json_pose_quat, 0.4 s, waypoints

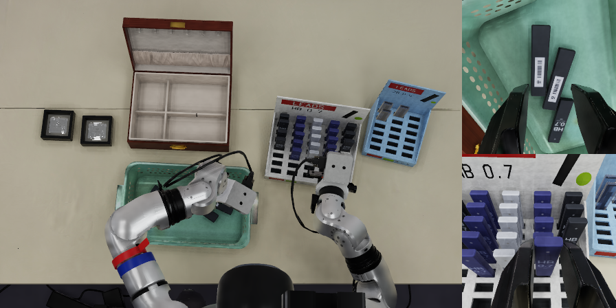R 366 -168 116, 89 -12 -43, -13 -99 1, 19. L 275 78 74, -5 -2 -100, -93 37 4, 34. Camera 1 35 1367, 28 1 -96, 3 -100 0
{"right": {"position": [0.366, -0.168, 0.116], "rotation": [0.040, 0.845, -0.050, 0.531], "gripper": 0.019}, "left": {"position": [0.275, 0.078, 0.074], "rotation": [0.027, 0.563, -0.826, -0.006], "gripper": 0.034}}

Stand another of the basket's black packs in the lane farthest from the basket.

{"right": {"position": [0.367, -0.168, 0.115], "rotation": [0.040, 0.844, -0.050, 0.533], "gripper": 0.006}, "left": {"position": [0.282, 0.078, 0.064], "rotation": [-0.012, 0.551, -0.834, -0.032]}}
